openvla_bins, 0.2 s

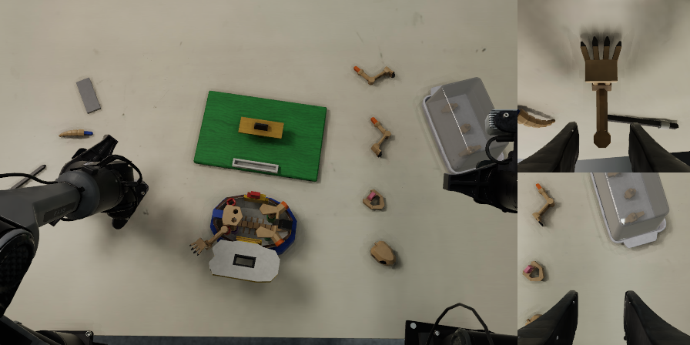R 313 8 700, 3 -8 100, 100 5 -3, 34. L -318 7 870, -56 -5 83, -51 81 -30, 35. Camera 865, -1 -33 -94

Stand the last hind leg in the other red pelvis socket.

128 128 128 128 128 128 88 128 128 128 128 128 128 82
